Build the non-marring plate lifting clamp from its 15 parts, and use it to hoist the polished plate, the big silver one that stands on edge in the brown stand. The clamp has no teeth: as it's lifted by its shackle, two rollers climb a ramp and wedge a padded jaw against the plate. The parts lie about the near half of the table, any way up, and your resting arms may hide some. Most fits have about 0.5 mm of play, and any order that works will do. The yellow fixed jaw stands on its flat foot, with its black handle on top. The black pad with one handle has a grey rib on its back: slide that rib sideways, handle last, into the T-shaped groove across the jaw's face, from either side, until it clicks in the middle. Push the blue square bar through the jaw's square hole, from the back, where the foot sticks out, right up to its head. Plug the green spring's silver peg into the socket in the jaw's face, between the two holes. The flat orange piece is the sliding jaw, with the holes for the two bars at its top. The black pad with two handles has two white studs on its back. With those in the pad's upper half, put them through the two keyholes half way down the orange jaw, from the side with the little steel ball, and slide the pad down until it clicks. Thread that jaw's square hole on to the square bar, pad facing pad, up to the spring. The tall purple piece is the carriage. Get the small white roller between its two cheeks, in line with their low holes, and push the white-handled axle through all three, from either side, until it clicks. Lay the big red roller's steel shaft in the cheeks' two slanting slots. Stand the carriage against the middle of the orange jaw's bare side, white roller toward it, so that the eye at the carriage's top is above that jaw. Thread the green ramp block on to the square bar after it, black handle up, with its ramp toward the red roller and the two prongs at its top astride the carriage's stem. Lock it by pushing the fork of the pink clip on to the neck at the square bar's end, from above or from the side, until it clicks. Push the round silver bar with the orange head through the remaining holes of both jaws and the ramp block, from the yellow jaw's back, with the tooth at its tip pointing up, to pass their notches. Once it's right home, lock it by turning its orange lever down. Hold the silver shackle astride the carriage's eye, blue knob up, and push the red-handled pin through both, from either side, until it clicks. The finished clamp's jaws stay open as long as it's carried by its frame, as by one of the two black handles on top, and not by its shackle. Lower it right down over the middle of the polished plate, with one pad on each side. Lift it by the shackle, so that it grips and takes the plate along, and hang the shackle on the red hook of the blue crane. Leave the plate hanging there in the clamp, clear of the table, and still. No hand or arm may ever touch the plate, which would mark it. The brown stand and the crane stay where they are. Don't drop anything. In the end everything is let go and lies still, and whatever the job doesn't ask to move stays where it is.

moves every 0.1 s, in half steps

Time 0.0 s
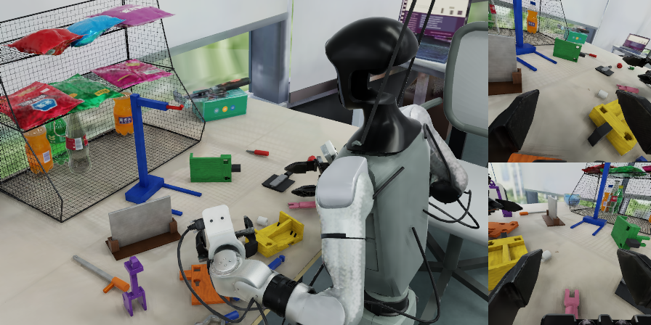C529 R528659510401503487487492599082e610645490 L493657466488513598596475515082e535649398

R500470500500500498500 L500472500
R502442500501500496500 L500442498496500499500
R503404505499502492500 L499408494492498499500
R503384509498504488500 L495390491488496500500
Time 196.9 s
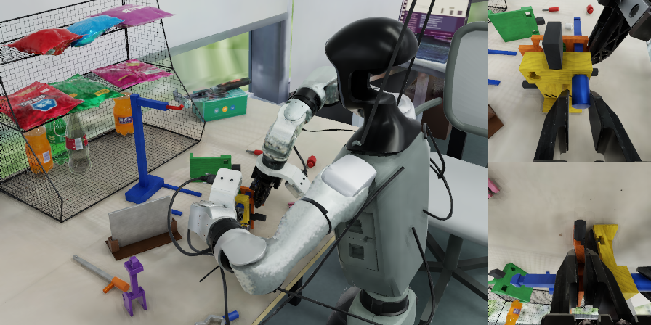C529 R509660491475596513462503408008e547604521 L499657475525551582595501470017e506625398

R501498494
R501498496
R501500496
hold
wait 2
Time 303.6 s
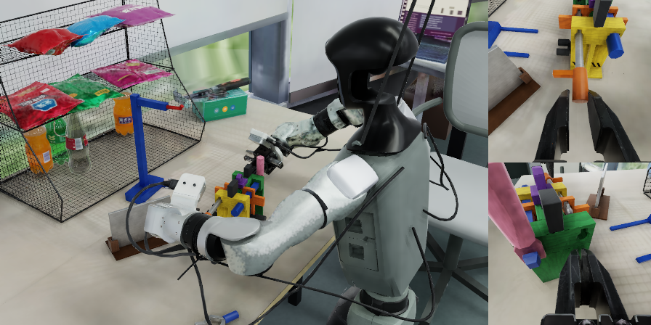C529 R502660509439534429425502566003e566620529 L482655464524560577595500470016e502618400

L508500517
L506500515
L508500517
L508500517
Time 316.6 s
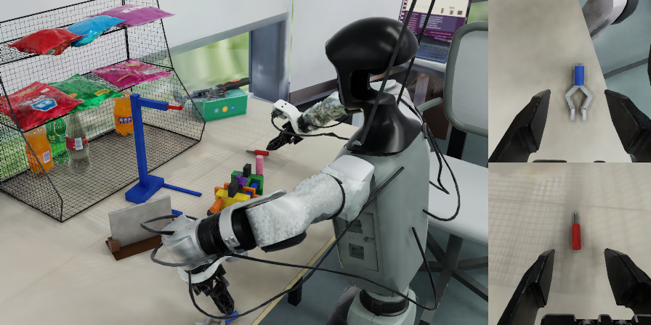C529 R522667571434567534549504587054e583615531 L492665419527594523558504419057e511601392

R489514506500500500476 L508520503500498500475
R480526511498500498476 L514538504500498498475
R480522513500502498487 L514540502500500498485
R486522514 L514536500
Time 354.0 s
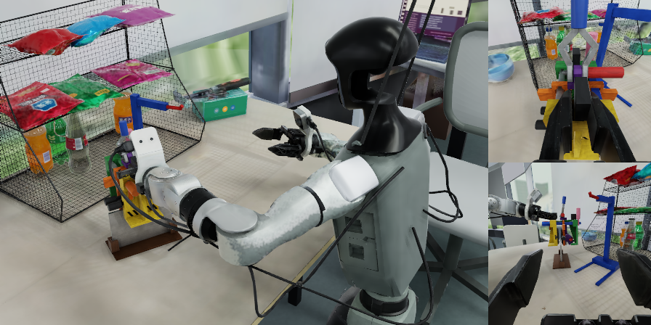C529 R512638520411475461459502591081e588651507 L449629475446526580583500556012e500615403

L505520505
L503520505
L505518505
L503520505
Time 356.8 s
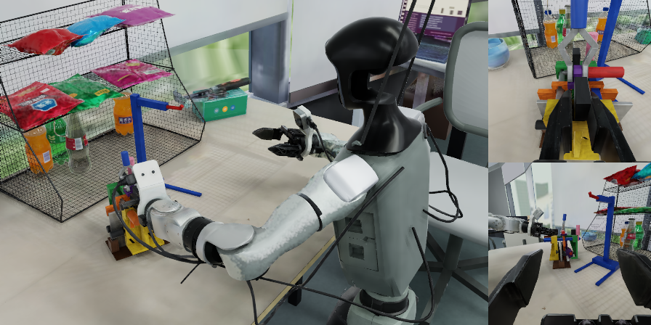C529 R512638520411475461459502591081e588651507 L448646474446526580583500556012e501624405

L511514508
L509510507
L509506505
L509506507
L511506508
L509506507
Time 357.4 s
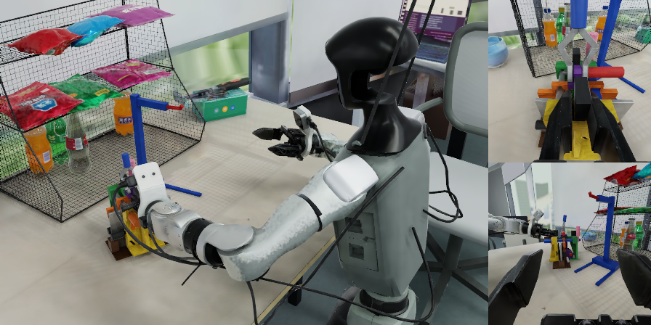C529 R512638520411475461459502591081e588651507 L448646475446526580583500556012e501625405

L509504505
L505504505
L506504503
L502504500
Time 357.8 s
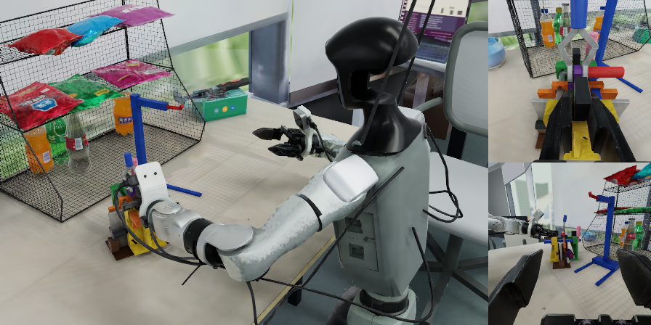C529 R512638520411475461459502591081e588651507 L449647475447525581584500555012e501625405

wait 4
L500502500500498500508
hold
hold
hold
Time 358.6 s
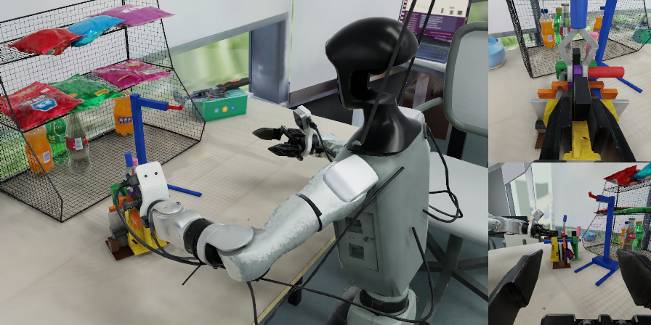C529 R512638520411475461459502591081e588651507 L449647475447525581584500555012e501625405

hold
L500502500500500500514
L500500500
L500506498496500497510
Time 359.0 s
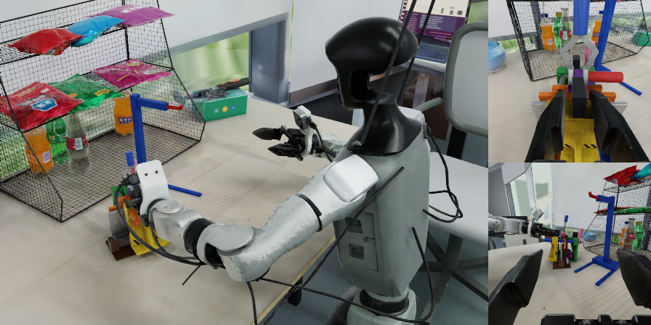C529 R512638520411475461459502591081e588651507 L449645476447523581584500555025e501625405

L501504496
L507488483
L513474470
L509458469514500504518
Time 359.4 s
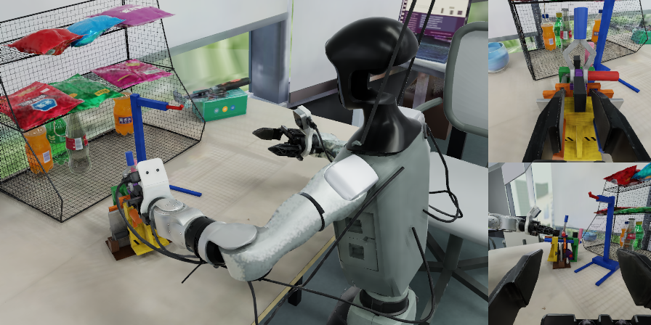C529 R512638520411475461459502591081e588651507 L450643473447524581584502554030e502623402

L507456483525502506518
L494440499533502511510
L486434510533502511500
L481448517523500506500
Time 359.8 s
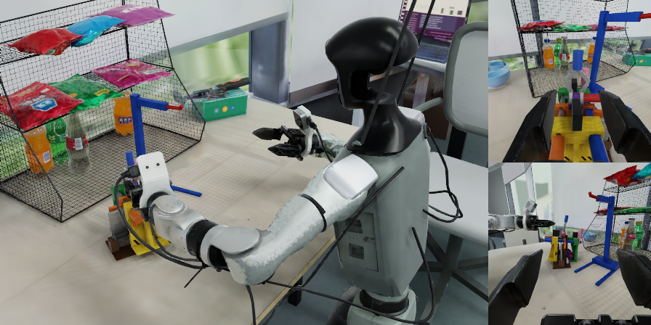C529 R512638520411475461459502591081e588651507 L450633474448506585585497553044e502623402

L479458519518500505500
L484478510508498501500
L490498501
L496506497
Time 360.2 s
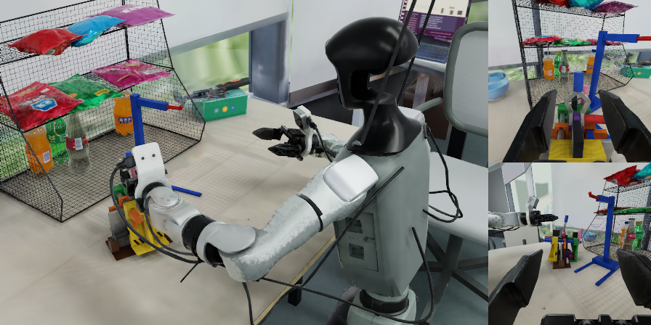C529 R512638520411475461459502591081e588651507 L448629476448500585585495552044e501624404

L496506497
L496504497
L496504497
L496504497
hold
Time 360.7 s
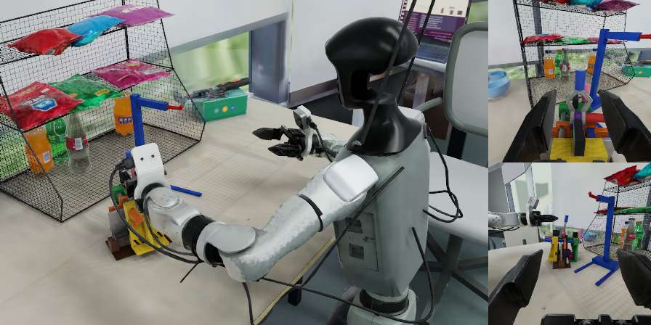C529 R512638520411475461459502591081e588651507 L448629476447501585585495553044e501624404

hold
hold
hold
L495498518498500502490
L491496531495502503490
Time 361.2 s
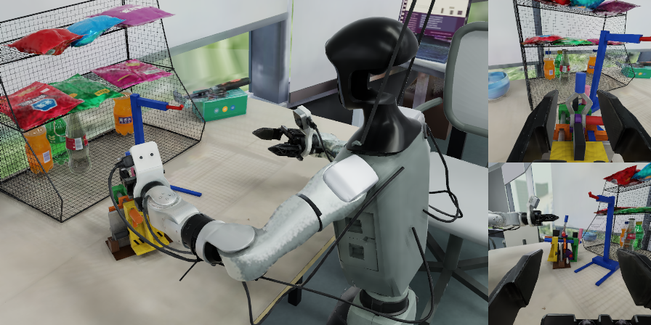C529 R512638520411475461459502591081e588651507 L447628477447500585585495552038e501625405

L492502527495500503494
L491512523494500501500
L491512521
L489508523
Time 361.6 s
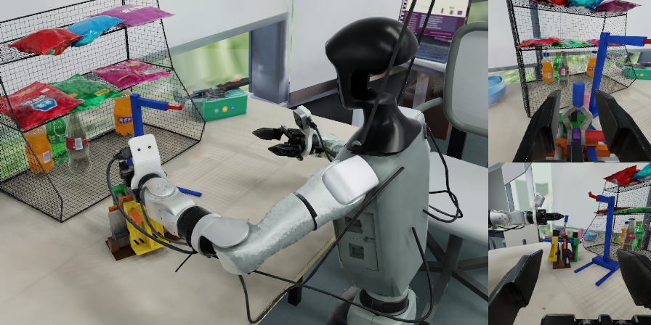C529 R512638520411475461459502591081e588651507 L445628482447500585585496553035e499625410

L494510513
L496510512
L496508514
L496506516
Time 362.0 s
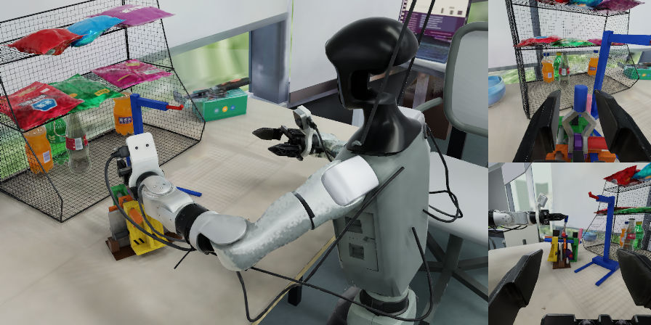C529 R512638520411475461459502591081e588651507 L444628484447501585585496553035e498626412

L496506516
L496508516
L498506514
L499506508496500501491
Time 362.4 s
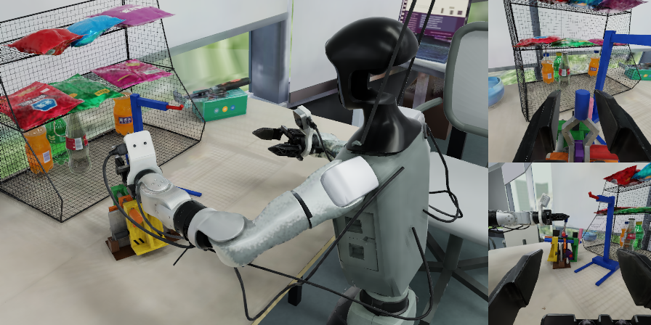C529 R512638520411475461459502591081e588651507 L443628486447501585585496553033e497626415

L503506505496502501491
L503506505498502500495
L505504505
L503504505
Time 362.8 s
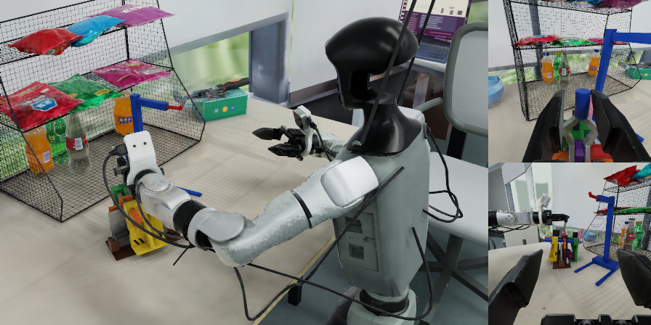C529 R512638520411475461459502591081e588651507 L443629486447502585585496553027e497626415

L503502505
L504502503498502502491
L502502500498500502491
L502500500500500500495
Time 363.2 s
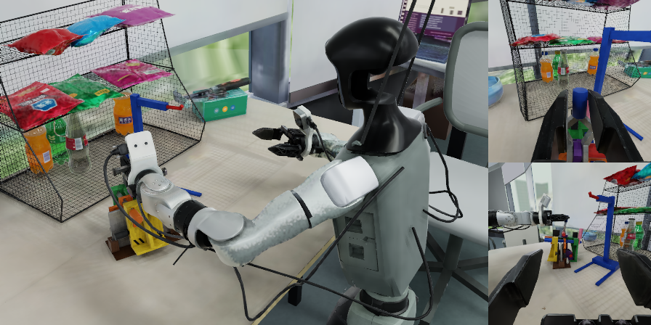C529 R512638520411475461459502591081e588651507 L443629486448502585585497552019e497626415

hold
hold
hold
L498500498500500500494
L498500498500500500494
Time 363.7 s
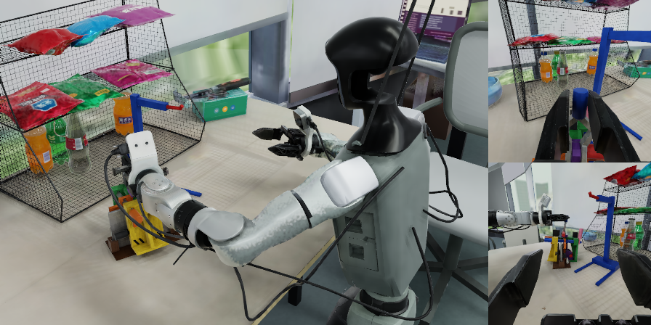C529 R512638520411475461459502591081e588651507 L443629487448502585585497552015e497626415

hold
hold
hold
hold
L500500500500500500486
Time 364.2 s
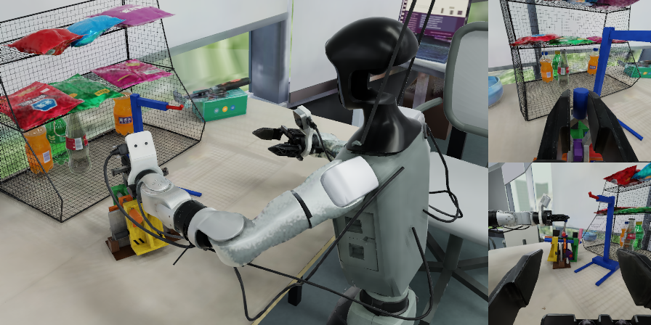C529 R512638520411475461459502591081e588651507 L443629486448502585585497552014e497626415

L500500500500500500486
L500500500500500500487
L500500500500500500487
L500500500500500500487
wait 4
L502492498504500503490
L503484494507498505490
L505476493511498508490
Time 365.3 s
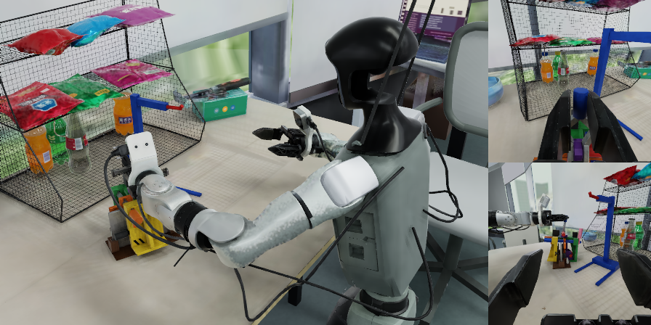C529 R512638520411475461459502591081e588651507 L443629486448501585585497552014e497626414

L507470493513500510490
L507464495515500510490
L505460495515500510490
L505462495515500510490
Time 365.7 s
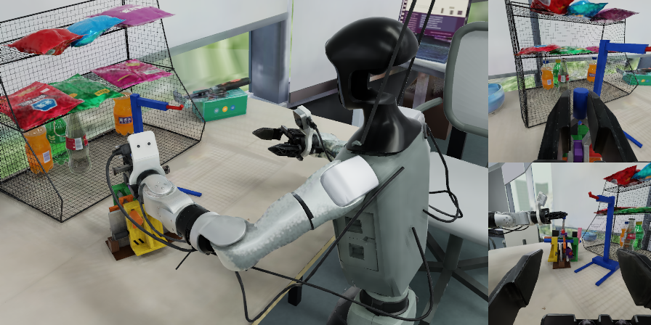C529 R512638520411475461459502591081e588651507 L444625485447493585585497553014e498627413

L505462493515500510490
L505462493515500508490
L505462495513500508490
L505464495511500508490
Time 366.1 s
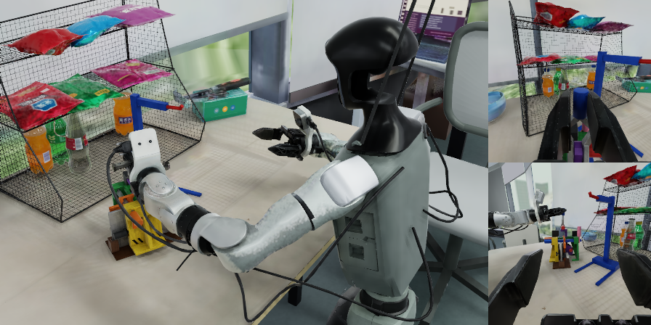C529 R512638520411475461459502591081e588651507 L445621484448487584585497552014e498627413

L505464495509500505490
L505464495507500505490
L503464496508500503490
L503462494506500503490
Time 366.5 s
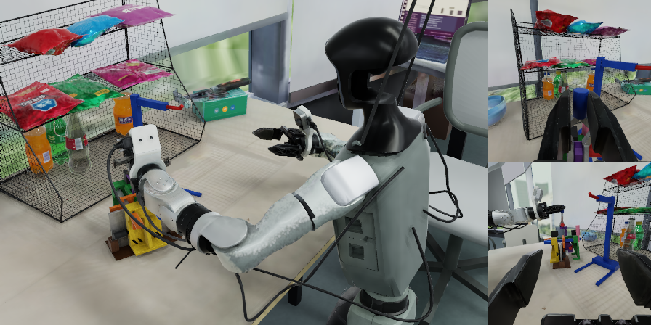C529 R512638520411475461459502591081e588651507 L445619483448486584585497552014e498626411

L505454493508500503490
L507446493507500505490
L507442493509500505490
L507436493511500506490
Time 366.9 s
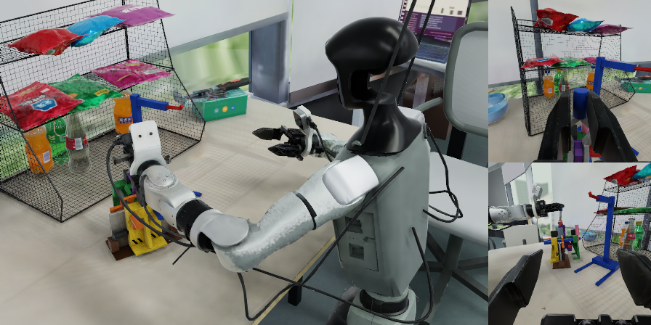C529 R512638520411475461459502591081e588651507 L446617482447490584585497553014e498624410

L505428495513500508490
L507420495515500510490
L505414495514500512490
L505418495514500512490
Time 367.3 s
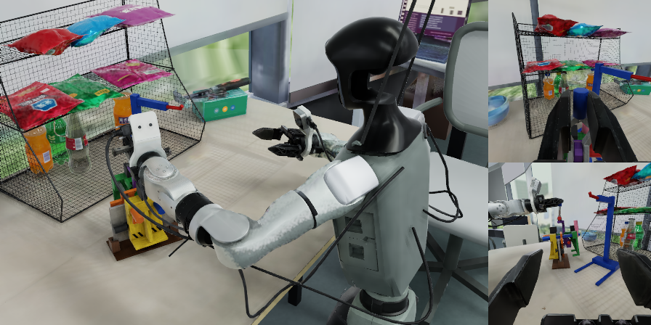C529 R512638520411475461459502591081e588651507 L446612482448489584585497552014e498622409

L505430497513500508490
L503446496513500508490
L505450497513500508490
L503450496513500510490
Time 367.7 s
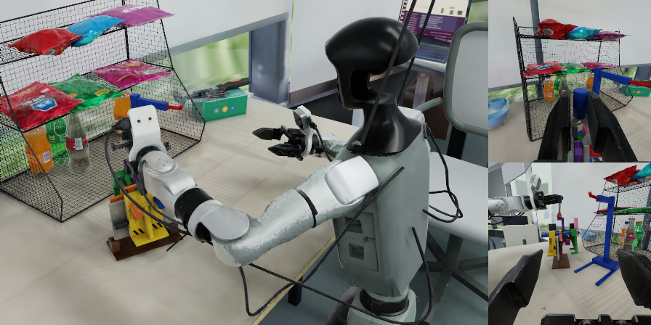C529 R512638520411475461459502591081e588651507 L446610482448489584585497552014e498621409

L503452496513500510490
L505452497513500508490
L503454494513498508490
L503462496511500508490
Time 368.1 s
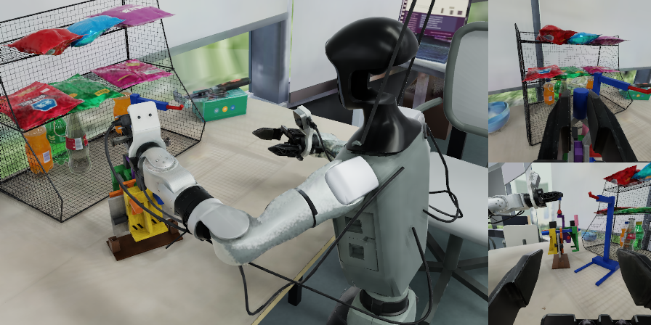C529 R512638520411475461459502591081e588651507 L446607481448486584585497552014e498620409

L503474496507500507490
L500488498
hold
hold
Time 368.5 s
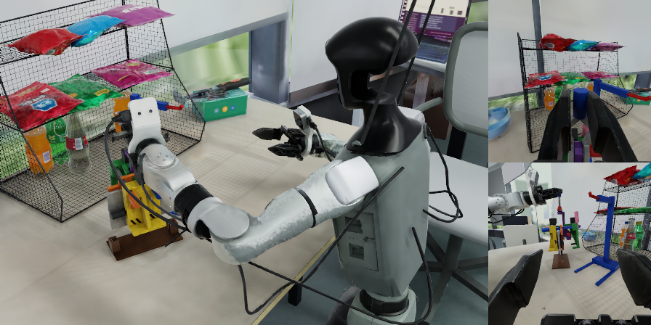C529 R512638520411475461459502591081e588651507 L446604481448483583585497553014e497620409

hold
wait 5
L504500503
L506500503500498500490
L511500508500496500490
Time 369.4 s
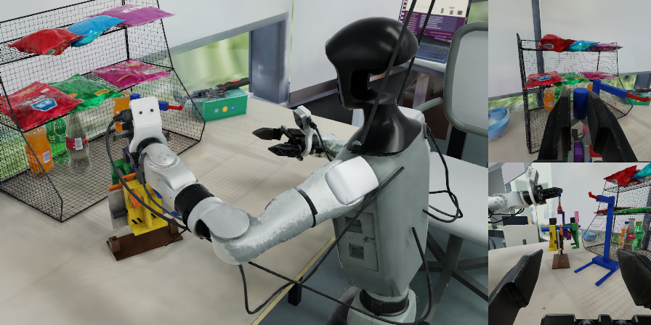C529 R512638520411475461459502591081e588651507 L447604482448482583585497553014e497620409

L515502510500494498490
L520504513500490498490
L528506518498488500490
L536506528498486500490
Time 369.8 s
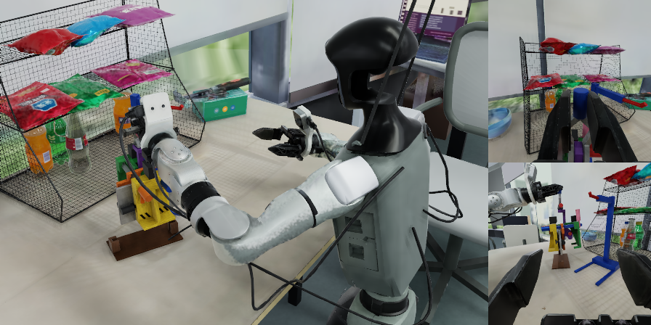C529 R512638520411475461459502591081e588651507 L451602484442481579581497558014e497620409

L541510534496482499490
L548512544496480497490
L555510551496478499490
L552510556496474499490
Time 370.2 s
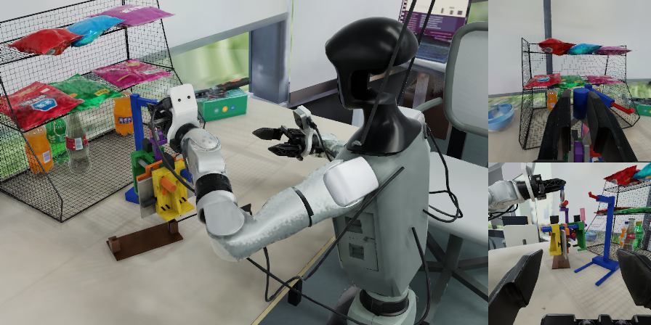C529 R512638520411475461459502591081e588651507 L459602491432480571573495568014e496622415

L550514560494472501490
L546518559494472501490
L538518554491472503490
L523516536491480503490
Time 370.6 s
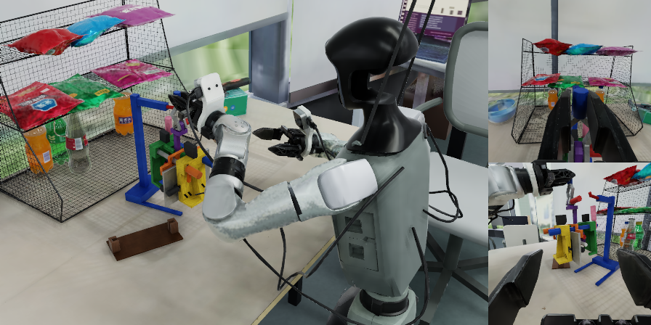C529 R512638520411475461459502591081e588651507 L467602502423481561563495578014e494624429

L516516531491482503490
L516516529493482503490
L520514531493484505490
L520512529493488505490
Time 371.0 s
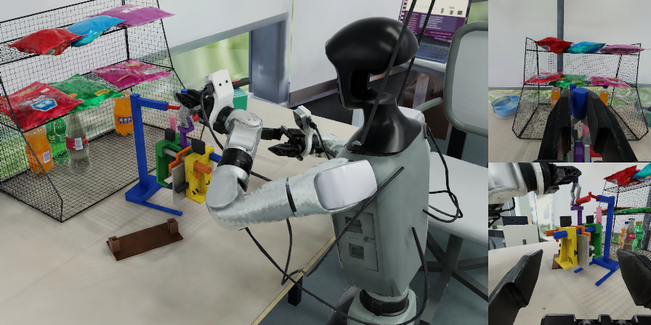C529 R512638520411475461459502591081e588651507 L470603506418481554555495583014e495625437

L515510522493488505490
L513510520493490505490
L510510516493492505490
L513508518493494505490
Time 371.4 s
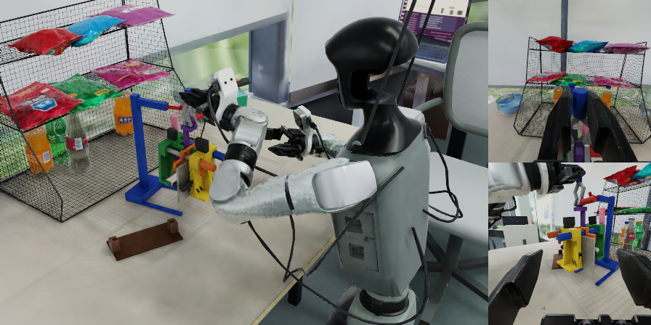C529 R512638520411475461459502591081e588651507 L471603509415482549550495586014e497625442

L515506520493494507490
L514506516493496507490
L512506514493496507490
L512506512495496505490e512510516
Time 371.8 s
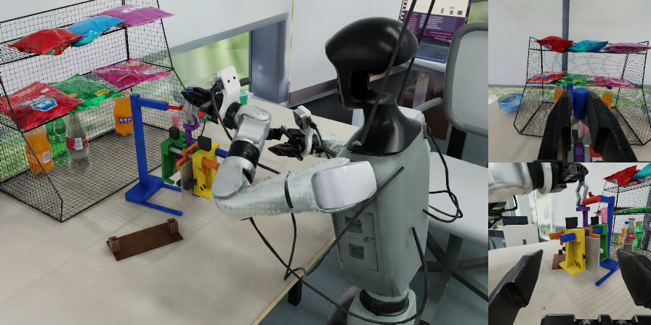C529 R512638520411475461459502591081e588651507 L472604511413482547548495588014e498625444

L512504512495498505490e510510516
L509502507495500505490
L507502505495500507490
L509506505493500507490
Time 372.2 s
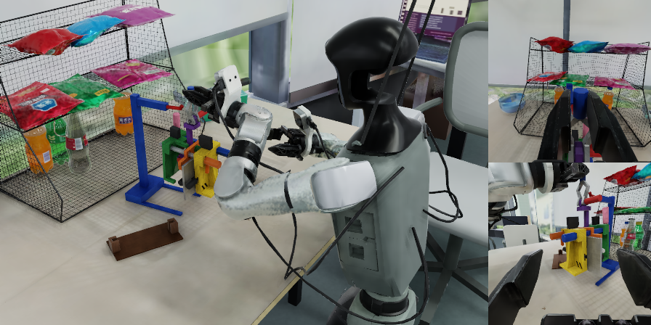C529 R512638520411475461459502591081e588651507 L472603511413481546547495588014e499625446

L509506505493500505490
L509508507493500505490
L509506505495502503490
L505504505
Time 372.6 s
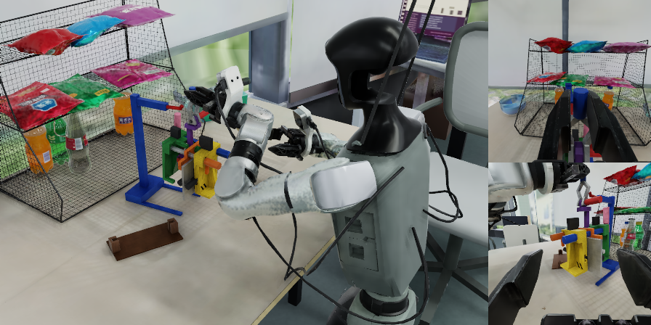C529 R512638520411475461459502591081e588651507 L473604512413481546548497588014e499626446

L502502502
hold
hold
hold
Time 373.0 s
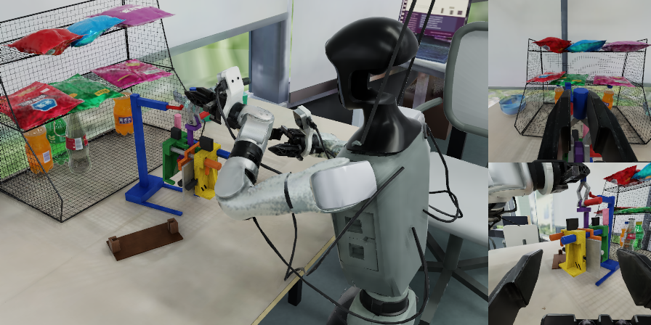C529 R512638520411475461459502591081e588651507 L473604512414481547548498588014e499626446

hold
hold
hold
hold
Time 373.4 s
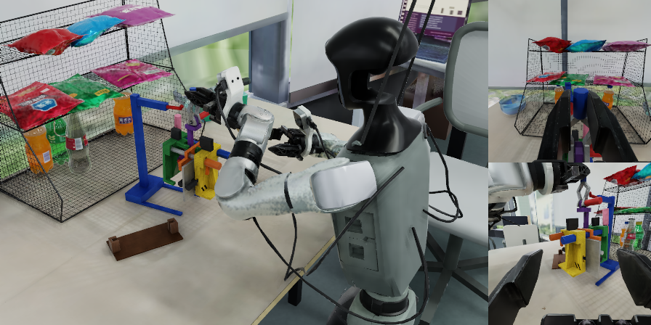C529 R512638520411475461459502591081e588651507 L473604512414481547548498588014e499626446

hold
hold
hold
hold
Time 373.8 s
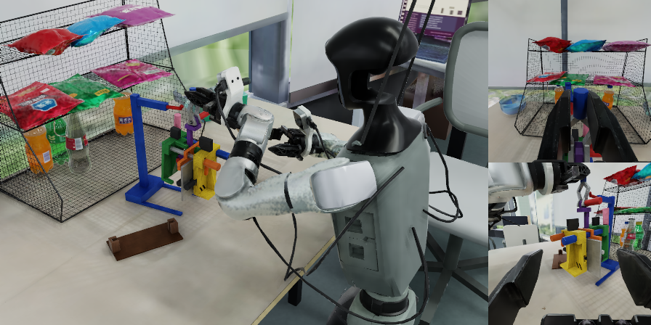C529 R512638520411475461459502591081e588651507 L473604512414481547548498588014e499626446

hold
hold
hold
hold
